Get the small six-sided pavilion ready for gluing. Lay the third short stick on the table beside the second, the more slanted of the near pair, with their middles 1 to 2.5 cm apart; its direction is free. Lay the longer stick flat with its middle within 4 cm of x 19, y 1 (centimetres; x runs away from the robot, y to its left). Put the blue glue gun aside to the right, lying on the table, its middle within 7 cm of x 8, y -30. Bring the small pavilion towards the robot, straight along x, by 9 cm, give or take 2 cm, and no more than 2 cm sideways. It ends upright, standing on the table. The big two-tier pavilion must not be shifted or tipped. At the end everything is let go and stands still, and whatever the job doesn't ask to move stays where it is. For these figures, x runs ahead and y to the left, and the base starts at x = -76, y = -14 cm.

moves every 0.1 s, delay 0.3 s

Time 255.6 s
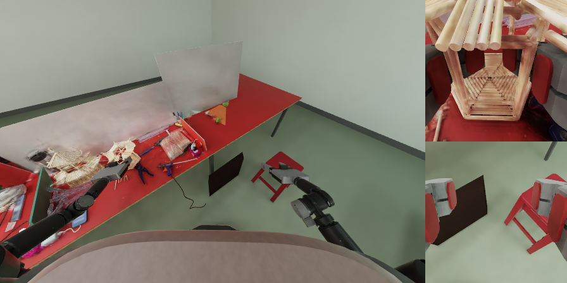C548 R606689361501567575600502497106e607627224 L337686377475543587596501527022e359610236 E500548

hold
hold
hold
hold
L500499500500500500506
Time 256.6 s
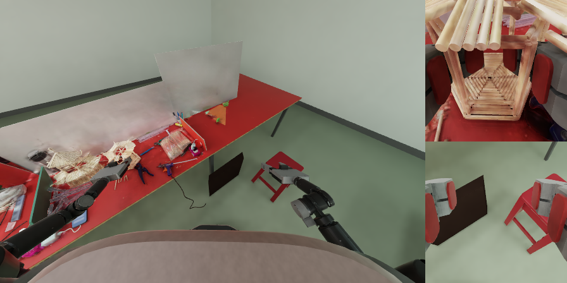C548 R606689361501567575600502497106e607627224 L336686377475543587596501528019e358610236 E500548

hold
hold
hold
hold
L500500501500500500505
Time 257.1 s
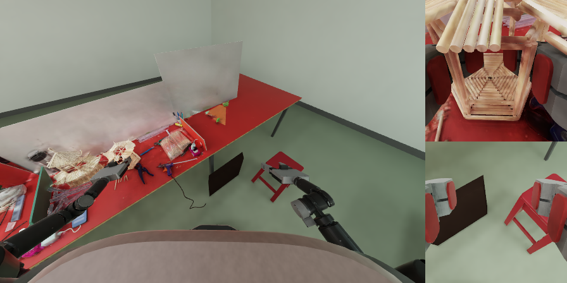C548 R606689361501567575600502497106e607627224 L336685377475543587596501527019e358610236 E500548

hold
hold
hold
hold
L500500500500500500506
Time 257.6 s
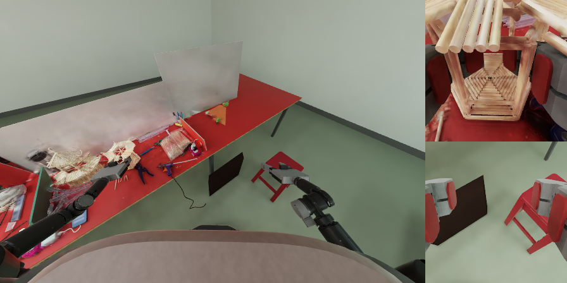C548 R606689361501567575600502497106e607627224 L336686377475543587596501527021e358610236 E500548

hold
hold
hold
hold
L500500500500500500507
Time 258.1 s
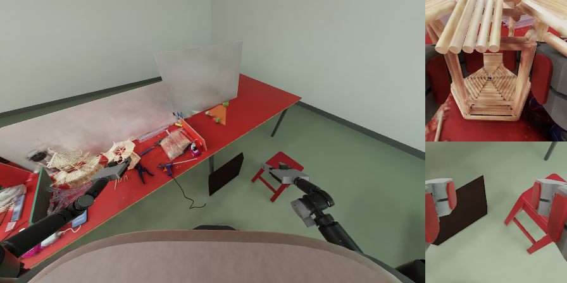C548 R606689361501567575600502497106e607627224 L336686377475543587596501528021e358610236 E500548

hold
hold
hold
hold
L500499500501500500505
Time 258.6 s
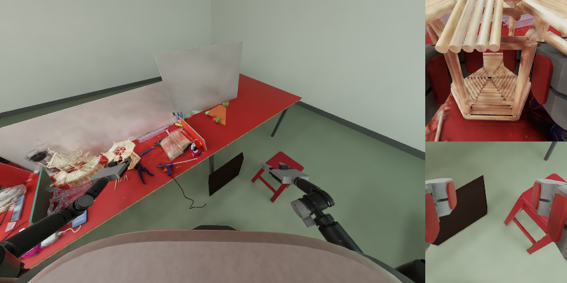C548 R606689361501567575600502497106e607627224 L336686377475543586596501528019e358610236 E500548

hold
hold
hold
hold
L500499501500500500506
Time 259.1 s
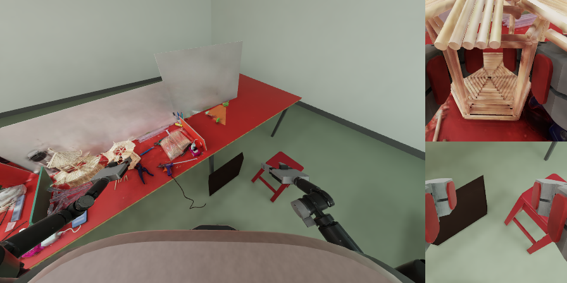C548 R606689361501567575600502497106e607627224 L337686377475543587596500528019e358610237 E500548

L500500500
hold
hold
hold
L500500500500500500505
